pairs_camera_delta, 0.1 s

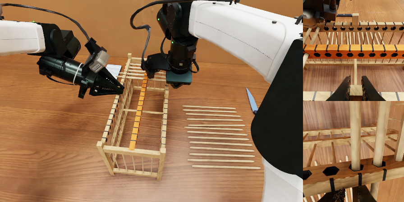R 77 -56 531, 3 44 90, 10 -90 43, 14. L -92 -33 473, 90 35 25, -11 75 -65, 12. Camera 523, 2 -66 -75

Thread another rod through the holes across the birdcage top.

R: position x=+48 y=-4 z=-12 rotation rx=+0.5 ry=+1.1 rz=-0.5 grip=-1 | L: position x=-1 y=+4 z=+5 rotation rx=-0.9 ry=-0.4 rz=+0.9 grip=-12
